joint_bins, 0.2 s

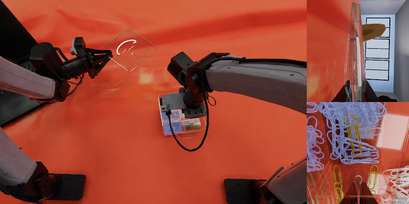R joints 38 108 66 -49 -1 -61, 251 -114 21, -3 -1 -100, 99 14 -3, 7. L joints 0 117 41 66 56 -82, 422 171 114, 55 -83 -10, 6 -8 100, 14. Camera 50 -4 565, 39 2 -92, 3 -100 -1

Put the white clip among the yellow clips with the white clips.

128 123 139 112 128 128 10 128 128 128 128 128 128 21
